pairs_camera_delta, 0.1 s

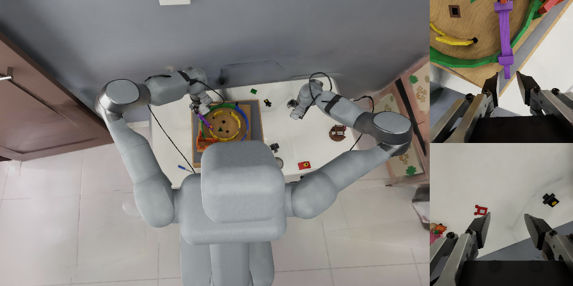R 432 -185 1295, 7 4 100, -90 -43 8, 53. L -85 -166 1246, -3 27 96, -78 60 -19, 26. Camera 1316, 0 -31 -95

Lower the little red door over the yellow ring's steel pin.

R: position x=+30 y=-2 z=+25 rotation rx=-2.1 ry=+3.9 rz=+4.6 grip=+1 | L: position x=+0 y=+0 z=+0 rotation rx=+0.0 ry=-0.1 rz=+0.0 grip=+1
